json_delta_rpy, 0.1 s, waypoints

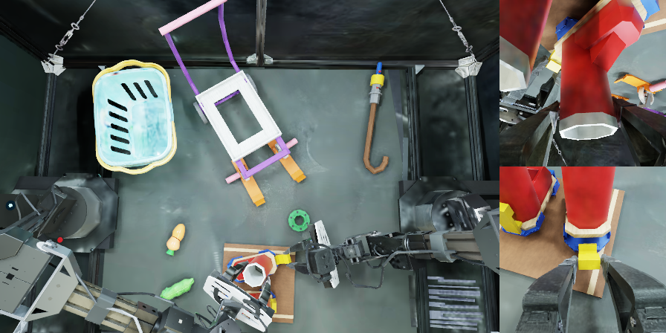R -109 -82 49, -22 84 -50, 97 26 1, 22. L -133 2 127, 42 -40 -82, 49 86 -16, 48. Camera 3 7 866, 15 2 -99, 1 -100 -1

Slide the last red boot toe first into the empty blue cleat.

{"right": {"position": {"x": -0.6, "y": 0.4, "z": 0.6}, "rotation": {"roll": 0.0, "pitch": 0.1, "yaw": 0.1}, "grip": 0.00}, "left": {"position": {"x": 0.1, "y": -2.4, "z": -8.0}, "rotation": {"roll": 5.1, "pitch": 1.8, "yaw": 0.2}, "grip": 0.06}}
